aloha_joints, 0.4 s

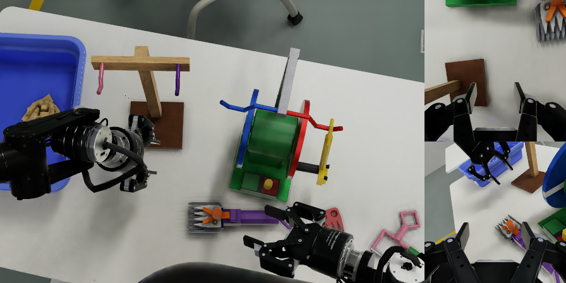R joints 25 -28 19 78 57 6 -26, 269 0 160, 18 91 -38, 87 -33 -38, 75. L joints -50 38 -9 -86 -14 29 31, 361 226 103, 30 -23 -93, -95 -12 -28, 57. Camera 78 32 1034, 35 9 -93, 25 -97 0
[-0.877, 0.671, -0.164, -1.498, -0.251, 0.499, 0.540, 0.65, 0.440, -0.489, 0.323, 1.364, 0.991, 0.101, -0.460, 0.86]

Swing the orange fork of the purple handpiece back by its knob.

[-0.871, 0.478, -0.169, -1.517, -0.490, 0.585, 0.468, 0.66, 0.454, -0.527, 0.264, 1.367, 1.020, 0.151, -0.463, 0.87]
